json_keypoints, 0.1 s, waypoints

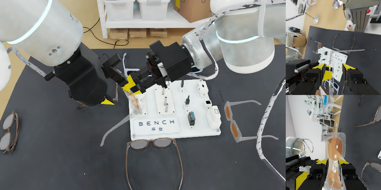R 521 66 232, -32 87 -37, 13 -35 -93, 22. L 478 91 264, 17 -50 -85, -28 80 -53, 44. Camera 110 35 685, 65 -1 -76, -1 -100 0
{"right": {"points": [559.0, -38.9, 276.8, 517.7, 73.0, 251.8, 523.4, 58.5, 212.8]}, "left": {"points": [457.8, 151.0, 365.7, 469.3, 116.3, 247.1, 487.2, 65.3, 280.8]}}

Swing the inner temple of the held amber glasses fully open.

{"right": {"points": [558.9, -38.9, 276.8, 519.2, 69.2, 241.6, 521.9, 62.3, 223.0]}, "left": {"points": [518.1, 167.3, 376.4, 530.0, 133.6, 257.5, 548.6, 82.5, 290.9]}}
